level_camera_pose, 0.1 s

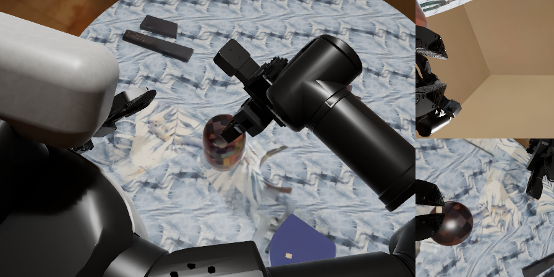R 42 782 464, -38 91 20, 59 7 80, 10. L -130 744 543, 86 -43 28, -28 -84 -46, 39. Camera 967, 0 87 50, 100 0 0
R510696366462591520559507580010 L468686386586457528472416454039

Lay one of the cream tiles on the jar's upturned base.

R505689372469594516552502586003 L468686386586457528472416454040
